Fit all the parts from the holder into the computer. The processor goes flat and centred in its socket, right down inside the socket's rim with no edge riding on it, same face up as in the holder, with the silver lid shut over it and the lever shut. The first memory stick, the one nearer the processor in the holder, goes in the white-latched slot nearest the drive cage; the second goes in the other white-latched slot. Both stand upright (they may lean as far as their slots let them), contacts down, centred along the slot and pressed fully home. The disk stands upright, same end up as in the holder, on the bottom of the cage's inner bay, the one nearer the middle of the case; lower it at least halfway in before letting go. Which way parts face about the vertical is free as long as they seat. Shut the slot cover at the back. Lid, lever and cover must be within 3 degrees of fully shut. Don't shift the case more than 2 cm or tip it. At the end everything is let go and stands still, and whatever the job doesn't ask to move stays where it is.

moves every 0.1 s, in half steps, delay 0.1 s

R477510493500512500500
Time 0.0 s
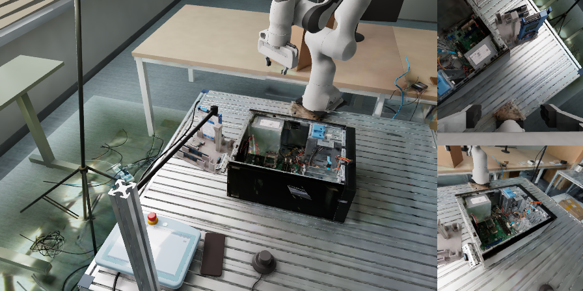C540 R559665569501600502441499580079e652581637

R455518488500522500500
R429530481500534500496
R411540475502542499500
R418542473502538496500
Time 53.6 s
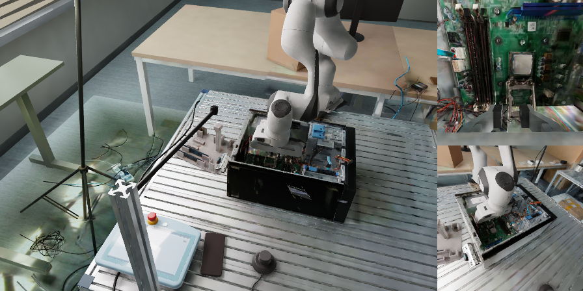C540 R559730507507597523404500528022e587598574

R499508494
R499506494
R499506494
R499506494
R497506492
R496504493
R496504493
R497502495
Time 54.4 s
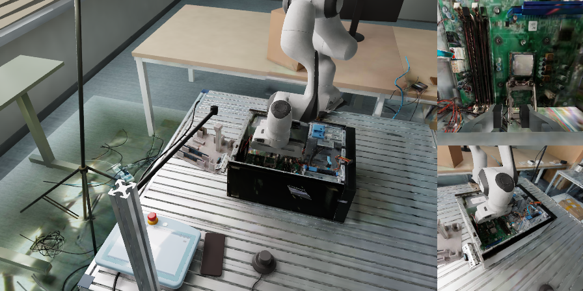C540 R559731506507597523404500528022e586599574

hold
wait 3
R502510503
R501520506
R501520506
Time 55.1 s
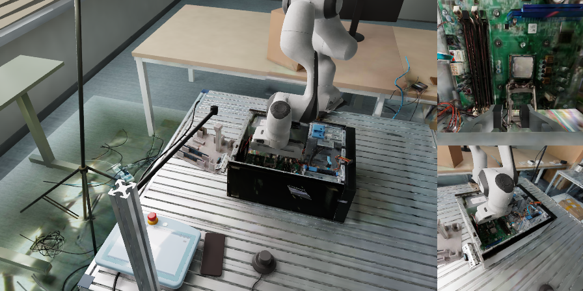C540 R558732505507597522404501529022e586599573

R501524509
R499524510
R497520511
R495520510
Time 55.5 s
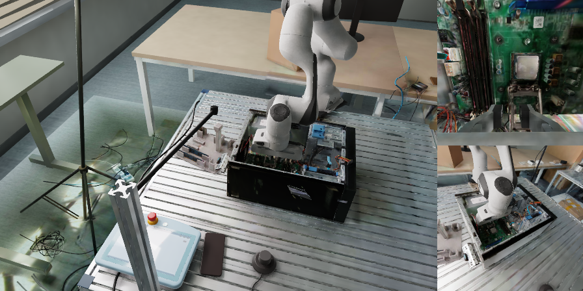C540 R559735506509597522404502529022e584601572

R493518511
R493518511
R493520511
R495514510503496505500
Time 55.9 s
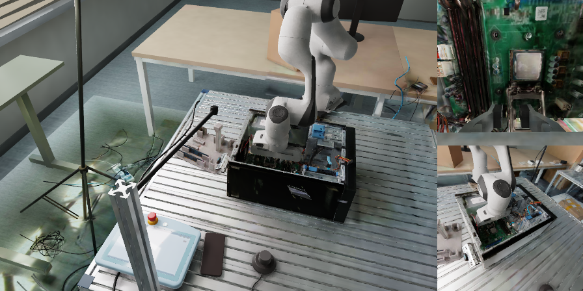C540 R559738507509597522404502530022e584602572

R494510509503496505500
R494504506503496505500
R493502504501496506500
R493500504501496506500
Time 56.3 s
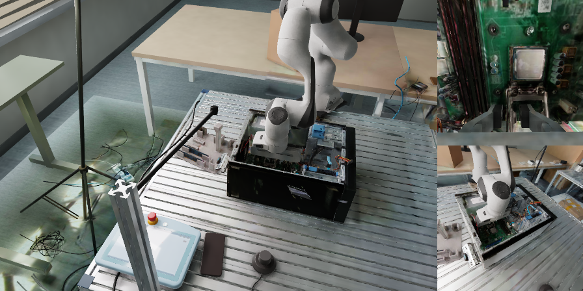C540 R559739507510597522405503530022e583603571

R493500504501496506500
R493500504503496505500
R496500505
hold
hold
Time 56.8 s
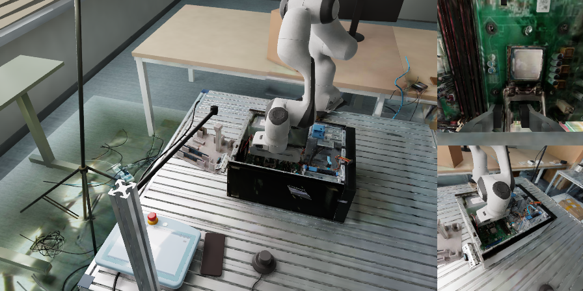C540 R558739508508597523404501528022e583603571

R500498500501502502495
R500498500501502502495
R500498500501502502495
R495498503500502500495
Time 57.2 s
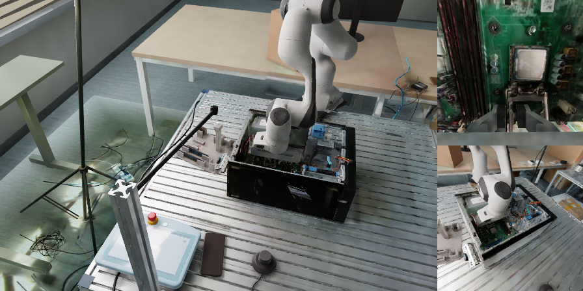C540 R559739507507597523404500527014e584603571

R495498503500502500495
R495498503500502500495
R493498504500502500495
R493498504500502500495
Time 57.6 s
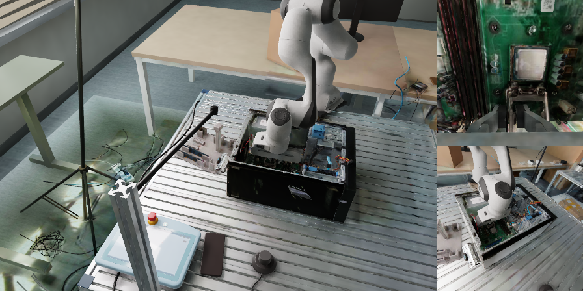C540 R559739507507597523404500527012e584603571

R493498504500502500508
R496486498504502500500
R500476493510502496500
R499468487514502496500
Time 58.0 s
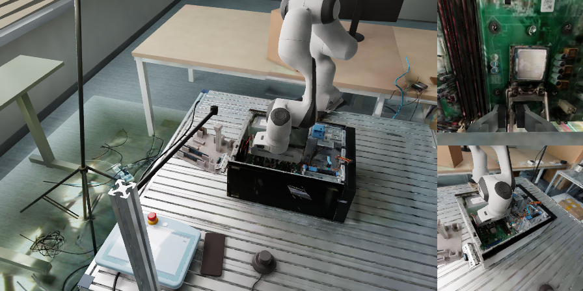C540 R559739507507597524404500528012e584603570

R497460480517502494500
R496460474517502494500
R494464471516502492500
R493470469516502492500
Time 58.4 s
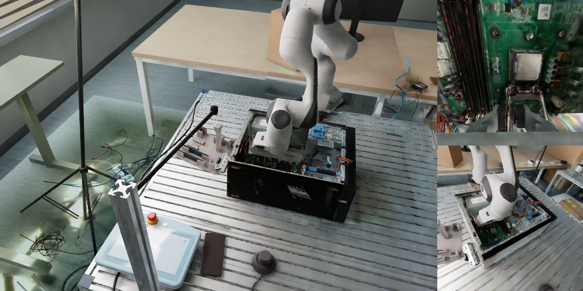C540 R559735506507594533404498527012e585604569

R494476468517502489500
R492480465517504489500
R492482460514504489500
R490484457513504490500
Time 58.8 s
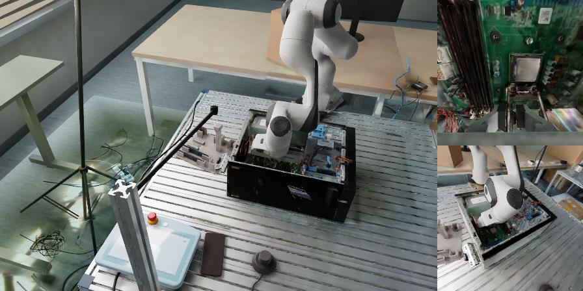C540 R558734504509590543404497526012e584607566

R489486452508504490500
R489488452504504491500
R487490449504504491500
R488494446502504492500
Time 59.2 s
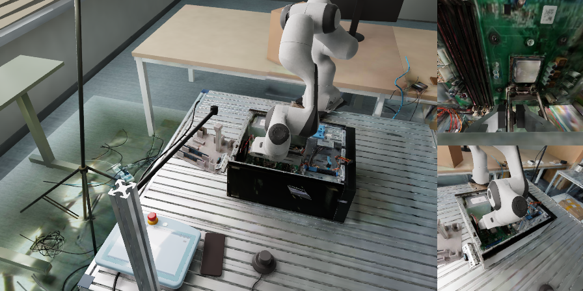C540 R558733503511586550404497527012e584610563

R489496448502504492500
R490500454500502493500
R492500460496502493500
R492502465494502494500
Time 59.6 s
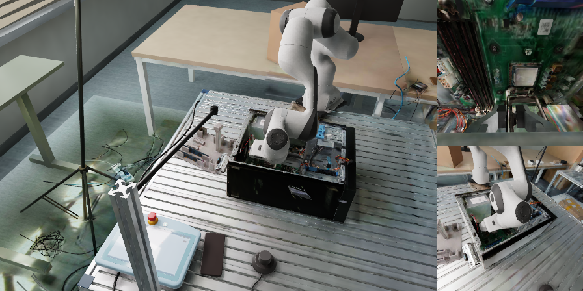C540 R557732501512584553404497527012e583613561

R493502466492502495500
R493502466491502494500
R493502466491502494500
R493502466491502494500
R493502466491502494500
R494502468491502494500
R494502468492502495500
R494502468492502495500
R496500479492502495500
R498500489492502495500
R498500489492502495515
R498500489492502495515
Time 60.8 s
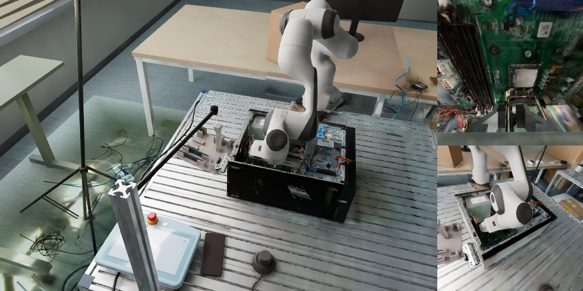C540 R557732500512584553404497528014e583614561

R502498492494502494510
R509498492495500492500
R515498493496500490500
R516498495496500490500
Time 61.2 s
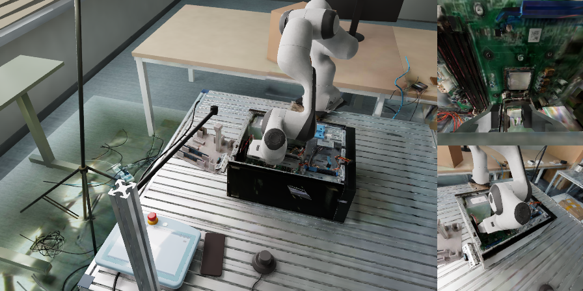C540 R555733500513585552404497529027e583614561

R512498497497498492500
R508498497
R503482489
R497466480
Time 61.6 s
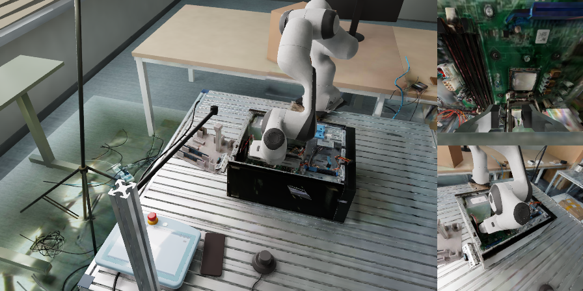C540 R557732499515585551404500528027e583614561

R495446477497500502500
R495430480493500504500
R500418496484500508492
R503410512476498510492
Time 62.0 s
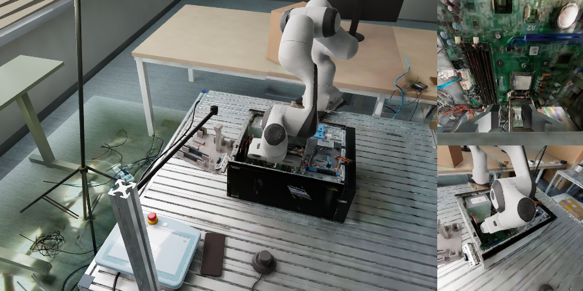C540 R555725494513588546404500528018e585610563

R513434548476498510492
R524460584478500509494
R530486601483500506487
R531502603484500505500
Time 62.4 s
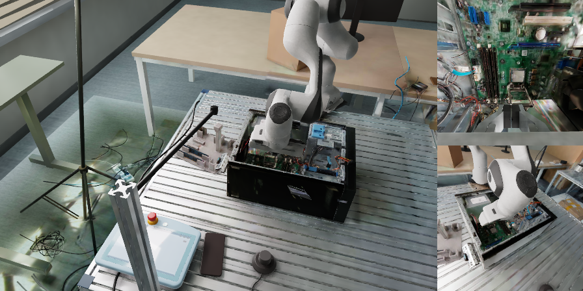C540 R556717498508594534404498528000e589600571

R525504579490500504500
R521510553
R515516531
R509524515
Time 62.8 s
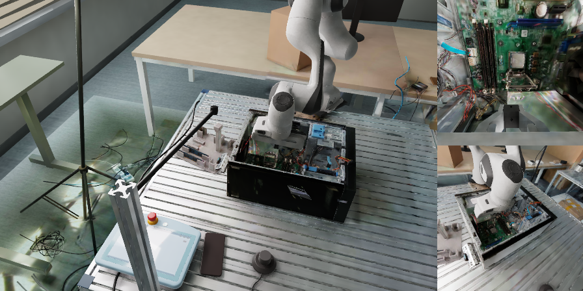C540 R559719507507595530404498528000e591594576

R505530508
R503532505
R499534503
R498534501
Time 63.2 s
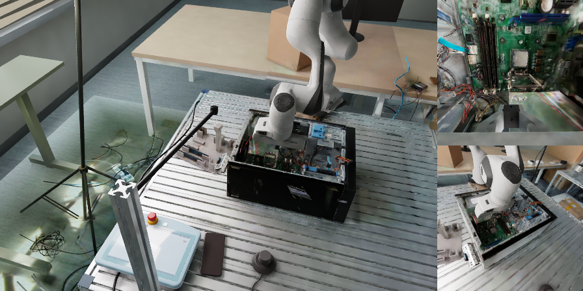C540 R560721507507595529404499527000e591594576

R497534502
R494534501
R493532500
R491526501
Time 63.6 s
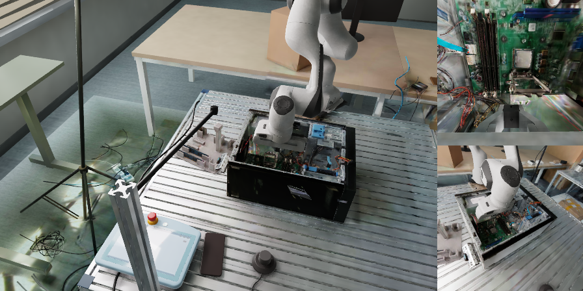C540 R560724507508595529404500528000e590595575

R490520499
R490516499
R490514499
R490514499
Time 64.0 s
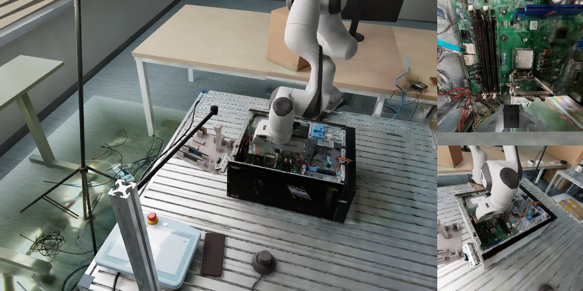C540 R560725507509595529404500528000e589596575

R490514499
R490514499
R492512498
R496506498
hold
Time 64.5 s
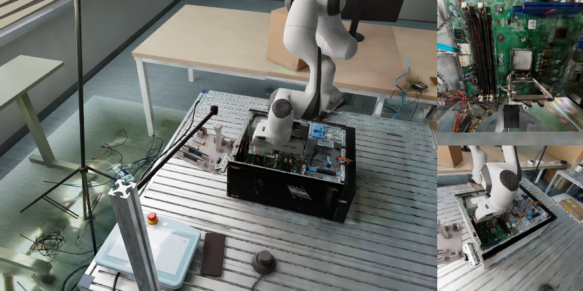C540 R559727507507595530404499528000e588597574

hold
R502496499
R503496501
R503496501
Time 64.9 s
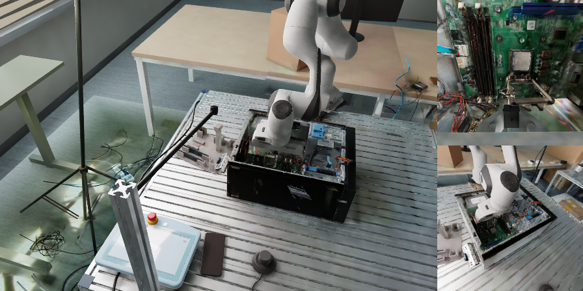C540 R559727507507595530404498528000e588597574

R502496503
R502498503
R500498504
R500498504
R500498504
R500498504
R500498504
R500498504
R500498504
R500498504
R502498503
R501498497497500499500
R498498489494500501500
R497498488492500503500
R497498483491500501500
R496498482491500501500
R495498480491500501500
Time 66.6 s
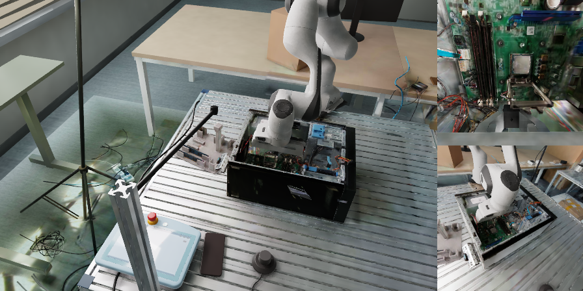C540 R559727505506596527404498528000e588597574

R495498480491500501500
R495500477489500502500
R494502475489500502500
R494504475489500502500
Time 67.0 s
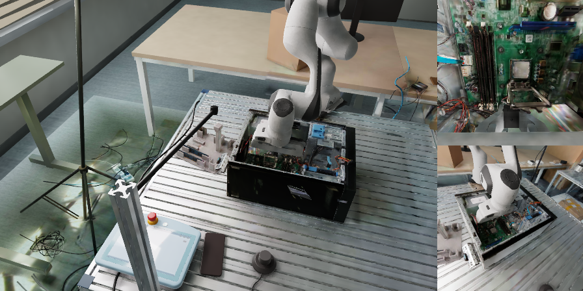C540 R558726503505597523404498528000e588597574

R494506475489500502500
R494508475489500502500
R494510475491500501500
R494514475491500501500
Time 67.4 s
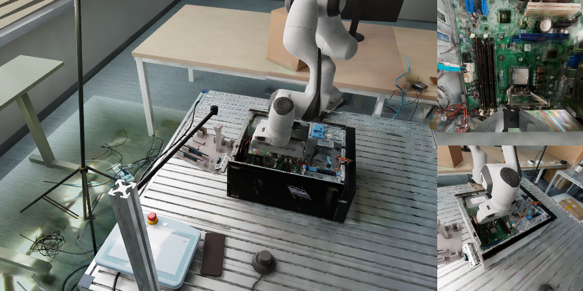C540 R557726500503598519404498528000e588597574

R494516475491500501500
R493520474492500503500
R493522474493500504500
R494524471494500506500
